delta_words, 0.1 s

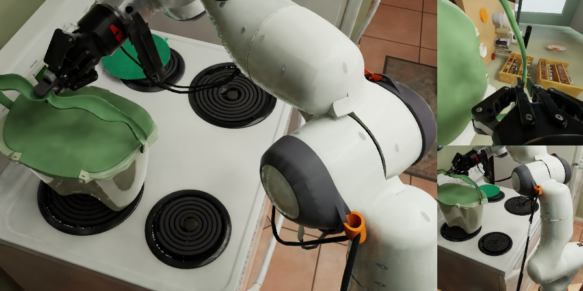R -269 533 491, -60 26 -76, -9 -96 -26, 17. Camera 911, 1 81 59, 100 -2 0

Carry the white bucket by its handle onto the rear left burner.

R right 1 down 14 near 1 tipaway 1 ccw 4 close 17
